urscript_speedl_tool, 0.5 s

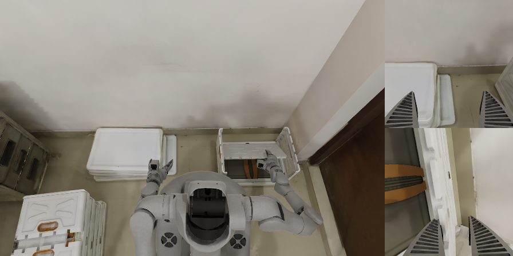R 506 1506 673, 9 68 73, 9 -74 67, 50. L -207 1276 534, 5 61 79, 100 -3 -4, 119. Camera 1725, -1 86 51, 100 2 0

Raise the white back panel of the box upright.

speedl(in_tool([0.005, 0.052, 0.005, 0.00, 0.00, 0.00]), a=5) # right
rq_move(148) # right
speedl(in_tool([0.000, 0.000, 0.000, 0.00, 0.00, 0.00]), a=5) # left
rq_move(2) # left
